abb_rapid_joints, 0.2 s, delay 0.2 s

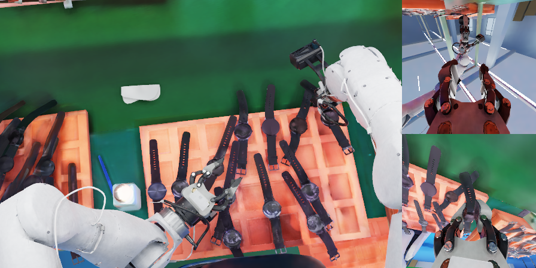R joints 26 -81 -88 -61 63 -17 36, 538 -295 103, 12 3 -99, 40 -92 2, 17. L joints -1 -76 60 -103 160 -29 -72, 373 -44 186, 60 -80 -2, 80 60 0, 45. Camera 191 37 1280, 24 -2 -97, -10 -99 0
T_ROB_R: MoveAbsJ [25.9,-80.7,-87.9,-61.2,62.6,-16.5,36.2], vmax, fine, tool0;
T_ROB_R: g_MoveTo 17.1;
T_ROB_L: MoveAbsJ [-1.5,-76.4,60.0,-103.2,160.3,-29.2,-71.8], vmax, fine, tool0;
T_ROB_L: g_MoveTo 45.4;

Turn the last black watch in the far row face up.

T_ROB_R: MoveAbsJ [32.7,-80.2,-83.1,-70.2,73.5,0.8,37.5], vmax, fine, tool0;
T_ROB_R: g_MoveTo 0.0;
T_ROB_L: g_MoveTo 45.8;
